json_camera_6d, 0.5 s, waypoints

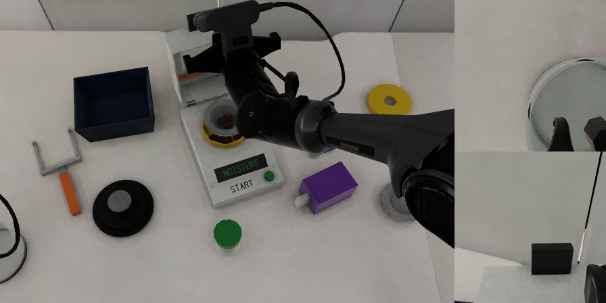R -14 -194 666, -31 -69 66, 95 -28 14, 0. L -390 139 649, 2 24 97, 100 2 -2, 47. Camera 713, 0 -49 -87
{"right": {"position": [-0.014, -0.194, 0.666], "rotation": [-0.089, -0.670, -0.737, 0.948, -0.284, 0.144], "gripper": 0.000}, "left": {"position": [-0.390, 0.139, 0.649], "rotation": [0.021, -0.970, 0.242, 1.000, 0.016, -0.024], "gripper": 0.047}}

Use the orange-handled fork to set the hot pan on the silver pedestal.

{"right": {"position": [0.148, -0.124, 0.667], "rotation": [-0.031, -0.677, -0.735, 0.996, -0.079, 0.032], "gripper": 0.000}, "left": {"position": [-0.366, 0.093, 0.623], "rotation": [-0.088, -0.957, 0.275, 0.996, -0.084, 0.028], "gripper": 0.048}}
